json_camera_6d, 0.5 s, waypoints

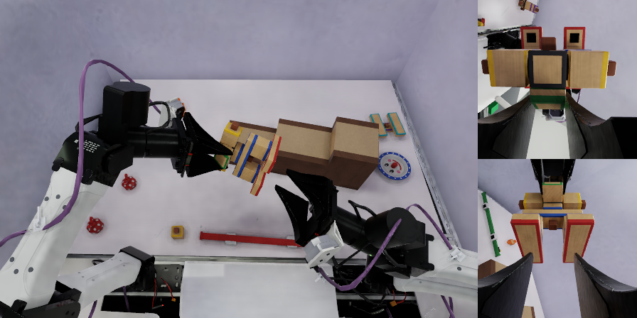R 91 50 555, -90 -44 -1, 35 -71 -61, 45. L -32 -4 555, 88 1 47, 33 -73 -60, 31. Camera 836, -2 -51 -86
{"right": {"position": [0.091, 0.050, 0.555], "rotation": [-0.265, 0.555, -0.789, 0.348, -0.708, -0.614], "gripper": 0.045}, "left": {"position": [-0.032, -0.004, 0.555], "rotation": [-0.341, -0.682, 0.647, 0.328, -0.731, -0.598], "gripper": 0.031}}

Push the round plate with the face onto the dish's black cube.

{"right": {"position": [0.131, 0.014, 0.596], "rotation": [-0.505, 0.181, -0.844, 0.353, -0.849, -0.394], "gripper": 0.046}, "left": {"position": [-0.033, -0.004, 0.549], "rotation": [-0.332, -0.695, 0.638, 0.321, -0.719, -0.616], "gripper": 0.000}}
